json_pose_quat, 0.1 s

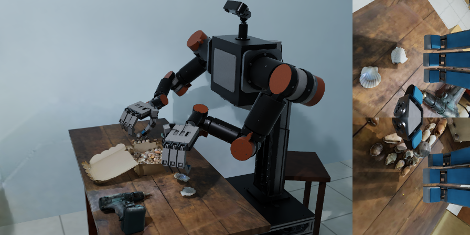R 471 -213 56, 17 -6 -98, -98 -8 -16, 14, tips -98 -67 135, -95 -105 132, -59 -103 113, -34 -119 110. L 480 343 138, -9 -8 -99, 21 97 -10, 14, tips -99 72 131, -88 97 123, -61 110 119, -34 123 112. Camera 948 1675 859, -32 -88 -34, -94 34 0
{"right": {"position": [0.471, -0.213, 0.056], "rotation": [0.036, -0.729, 0.678, -0.081], "gripper": 0.014, "thumb": [-0.098, -0.067, 0.135], "index": [-0.095, -0.105, 0.132], "middle": [-0.059, -0.103, 0.113], "ring": [-0.034, -0.119, 0.110]}, "left": {"position": [0.480, 0.343, 0.138], "rotation": [0.040, -0.109, -0.992, 0.045], "gripper": 0.014, "thumb": [-0.099, 0.072, 0.131], "index": [-0.088, 0.097, 0.123], "middle": [-0.061, 0.110, 0.119], "ring": [-0.034, 0.123, 0.112]}}

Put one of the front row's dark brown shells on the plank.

{"right": {"position": [0.527, -0.239, 0.046], "rotation": [0.027, -0.678, 0.730, -0.081], "gripper": 0.013, "index": [-0.096, -0.106, 0.132]}, "left": {"position": [0.480, 0.343, 0.137], "gripper": 0.016, "thumb": [-0.099, 0.073, 0.131], "middle": [-0.060, 0.109, 0.118]}}
